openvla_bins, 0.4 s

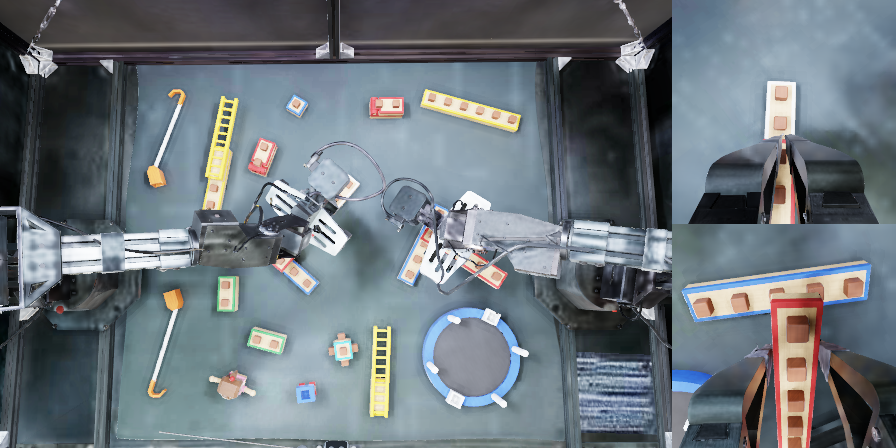R 189 33 780, 3 10 99, 55 -83 7, 31. L -11 -38 792, 39 -32 87, 78 62 -12, 0. Camera 853, -1 -11 -99

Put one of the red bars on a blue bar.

128 133 136 128 126 116 0 128 128 128 128 128 128 0
